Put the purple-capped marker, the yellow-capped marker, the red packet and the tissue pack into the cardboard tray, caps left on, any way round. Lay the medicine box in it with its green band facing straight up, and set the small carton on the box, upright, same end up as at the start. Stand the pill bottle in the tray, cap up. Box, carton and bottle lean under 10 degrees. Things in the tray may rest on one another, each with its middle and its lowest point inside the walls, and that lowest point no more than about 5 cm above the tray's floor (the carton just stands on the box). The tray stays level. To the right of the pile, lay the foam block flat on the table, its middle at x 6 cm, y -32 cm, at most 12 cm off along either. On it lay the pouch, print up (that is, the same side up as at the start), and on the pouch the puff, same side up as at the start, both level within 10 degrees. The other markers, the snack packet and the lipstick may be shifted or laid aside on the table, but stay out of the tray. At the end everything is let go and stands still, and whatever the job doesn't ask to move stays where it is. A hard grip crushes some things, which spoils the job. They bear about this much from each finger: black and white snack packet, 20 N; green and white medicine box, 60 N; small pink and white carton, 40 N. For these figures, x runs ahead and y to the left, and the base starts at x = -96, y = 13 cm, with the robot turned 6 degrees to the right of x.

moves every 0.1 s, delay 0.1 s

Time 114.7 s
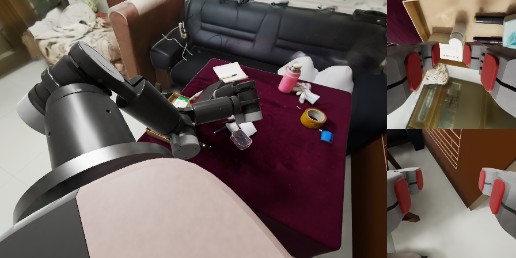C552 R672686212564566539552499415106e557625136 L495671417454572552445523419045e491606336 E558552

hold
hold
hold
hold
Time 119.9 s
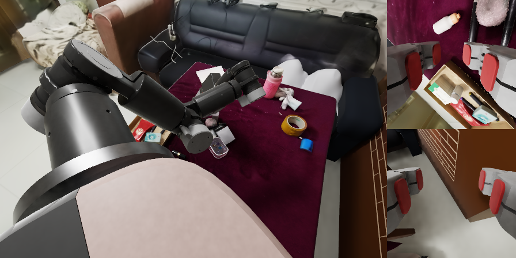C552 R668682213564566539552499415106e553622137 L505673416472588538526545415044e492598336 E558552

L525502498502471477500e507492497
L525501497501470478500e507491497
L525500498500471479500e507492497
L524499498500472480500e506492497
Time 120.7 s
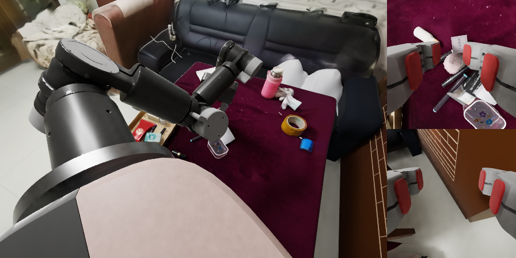C552 R668682213564566539552499415106e553622137 L525673414500596528595509469044e497591334 E558552

L510498499499488492500e503497498
L506499500499493496500e502498499
L502500500e501499500
hold
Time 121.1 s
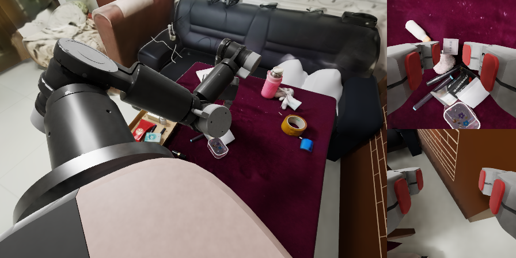C552 R668682212564566539552499415106e553622137 L528673414505596527598501479048e498590334 E558552

hold
hold
hold
hold
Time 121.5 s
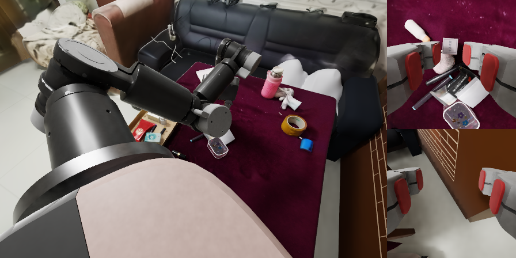C552 R668682213564566539552499415106e553622137 L528673414505596527598501479045e498590334 E558552

hold
hold
hold
hold
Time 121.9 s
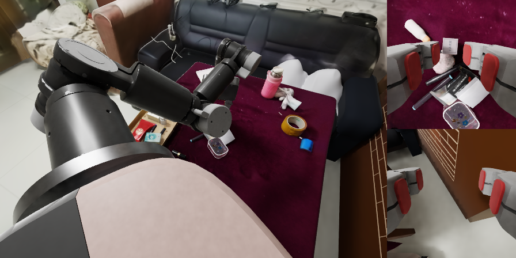C552 R668682213564566539552499415106e553622137 L528673414505596527598501479047e498590334 E558552

hold
L501500500500500500505
hold
hold
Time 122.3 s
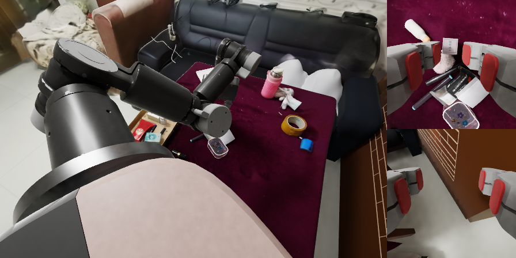C552 R668682213564566539552499415106e553622137 L528673414505596527598501480045e498590334 E558552

hold
hold
hold
hold
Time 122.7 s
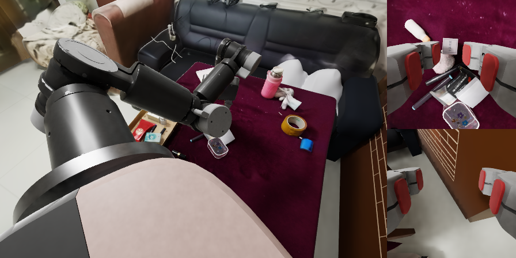C552 R668682213564566539552499415106e553622137 L528673414505596527598501480048e498590334 E558552

hold
hold
hold
hold
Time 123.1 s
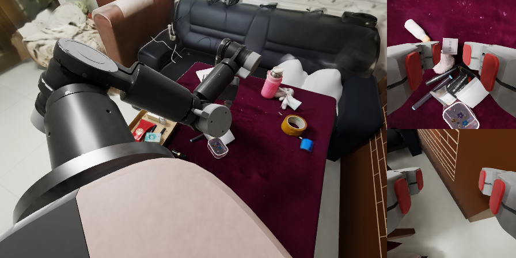C552 R668682213564566539552499415106e553622137 L528673414505596527598501480043e498590334 E558552

hold
hold
hold
hold
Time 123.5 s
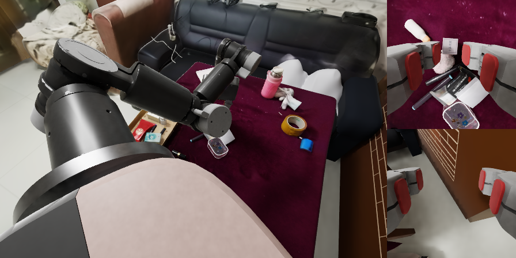C552 R668682213564566539552499415106e553622137 L528673414505596527598501480048e498590334 E558552

hold
hold
hold
hold
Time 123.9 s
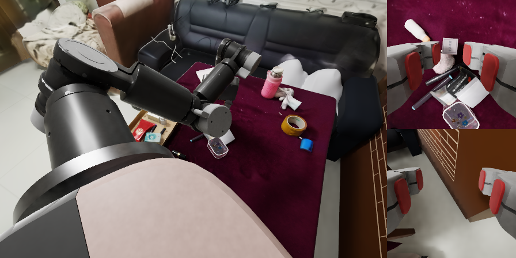C552 R668682213564566539552499415106e553622137 L528673414505596527598501480043e498590334 E558552

hold
hold
hold
hold
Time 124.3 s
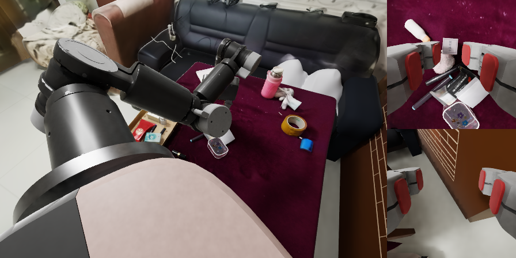C552 R668682213564566539552499415106e553622137 L528673414505596527598501480048e498590334 E558552

hold
hold
hold
hold
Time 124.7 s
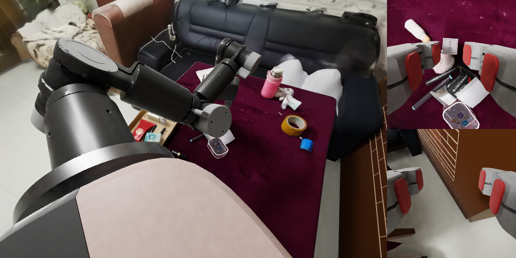C552 R668682213564566539552499415106e553622137 L528673414505596527598501480044e498590334 E558552

hold
hold
hold
hold
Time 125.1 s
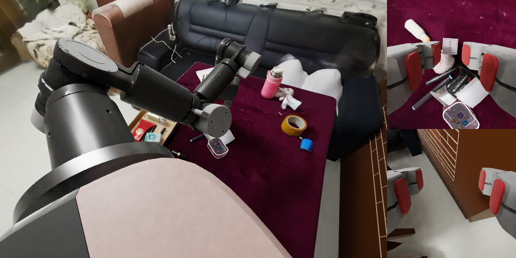C552 R668682213564566539552499415106e553622137 L528673414505596527598501480048e498590334 E558552

hold
hold
hold
hold
